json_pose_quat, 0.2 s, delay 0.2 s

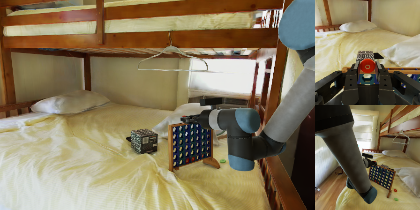R 658 -54 274, 95 -19 -23, -20 -98 -1, 29. Camera 187 589 484, 70 -69 -19, -69 -72 3
{"arm": {"position": [0.658, -0.054, 0.274], "rotation": [0.060, 0.779, -0.082, 0.619], "gripper": 0.029}}

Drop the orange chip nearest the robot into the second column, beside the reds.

{"arm": {"position": [0.683, -0.059, 0.267], "rotation": [0.061, 0.778, -0.083, 0.620], "gripper": 0.000}}
